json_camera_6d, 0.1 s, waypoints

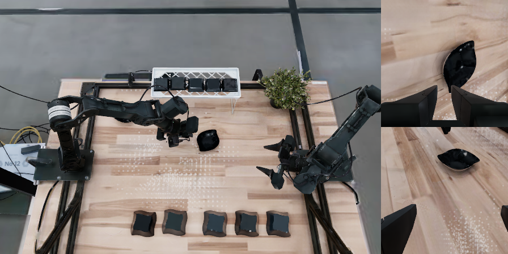R 261 111 975, -79 -12 61, 41 -83 38, 79. L -6 32 1060, 61 38 70, 79 -20 -58, 18. Camera 1049, 0 -41 -91
{"right": {"position": [0.261, 0.111, 0.975], "rotation": [-0.460, -0.546, -0.700, 0.413, -0.829, 0.376], "gripper": 0.079}, "left": {"position": [-0.006, 0.032, 1.060], "rotation": [0.078, -0.905, 0.418, 0.791, -0.199, -0.579], "gripper": 0.018}}

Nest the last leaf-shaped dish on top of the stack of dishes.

{"right": {"position": [0.261, 0.110, 0.974], "rotation": [-0.454, -0.551, -0.700, 0.418, -0.825, 0.379], "gripper": 0.080}, "left": {"position": [-0.003, 0.033, 1.066], "rotation": [0.071, -0.908, 0.412, 0.795, -0.198, -0.574], "gripper": 0.019}}
